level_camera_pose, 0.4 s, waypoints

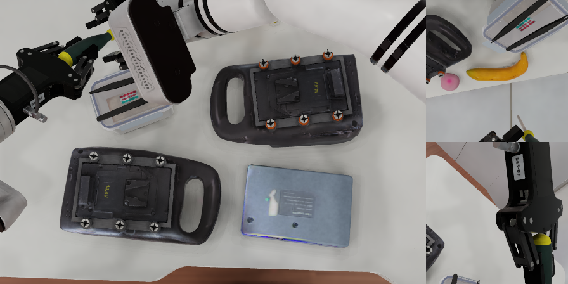R -171 551 293, -73 66 19, -34 -59 73, 41. L -199 541 271, 46 49 74, -86 6 50, 19. Camera 800, -6 96 27, 100 7 0
R457638323427566519466441573041 L450635318546549574414506550019

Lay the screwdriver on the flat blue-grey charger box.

R456639323427566519466441573000 L450635318547549574414506550000
